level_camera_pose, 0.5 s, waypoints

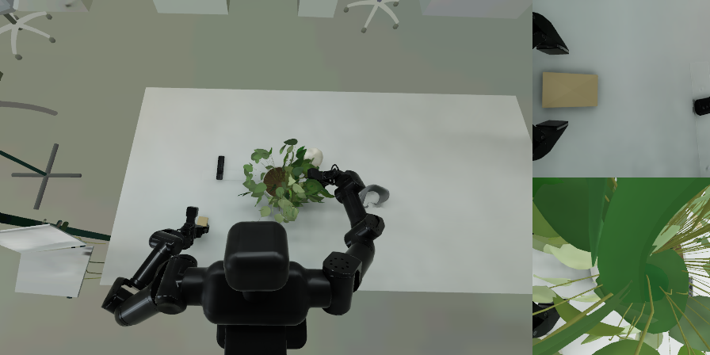R 213 1320 431, -62 79 4, 5 -1 100, 79. L -342 1368 225, 7 91 40, 99 0 -15, 84. Camera 1403, 0 94 34, 100 0 0
R553830358438579504505499600079 L415842306507591540599500485084

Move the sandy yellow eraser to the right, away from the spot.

R553830358438579504505499600080 L415847308507591540599500484043
